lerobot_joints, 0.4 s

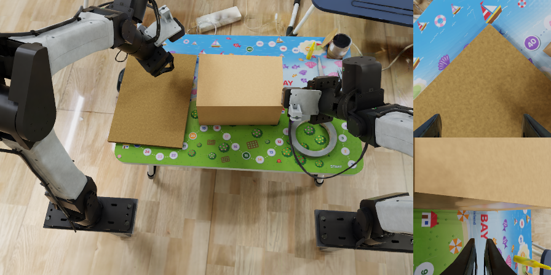R joints 16 76 26 8 -21 -78, 303 -162 76, 57 54 -62, 73 1 69, 10. L joints -14 102 68 -31 11 32, 392 177 77, 36 -28 -89, -74 -67 -8, 63. Camera -116 -6 754, 39 7 -92, 7 -100 -5
{"right_j1.pos": 15.7, "right_j2.pos": 75.7, "right_j3.pos": 25.9, "right_j4.pos": 8.2, "right_j5.pos": -21.5, "right_j6.pos": -78.5, "right_grip.pos": 10, "left_j1.pos": -14.5, "left_j2.pos": 101.9, "left_j3.pos": 68.3, "left_j4.pos": -31.4, "left_j5.pos": 10.7, "left_j6.pos": 32.3, "left_grip.pos": 64}

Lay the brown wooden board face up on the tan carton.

{"right_j1.pos": 15.7, "right_j2.pos": 75.7, "right_j3.pos": 25.9, "right_j4.pos": 8.2, "right_j5.pos": -21.5, "right_j6.pos": -78.5, "right_grip.pos": 10, "left_j1.pos": -12.4, "left_j2.pos": 124.3, "left_j3.pos": 100.1, "left_j4.pos": -58.0, "left_j5.pos": 1.1, "left_j6.pos": 0.6, "left_grip.pos": 89}
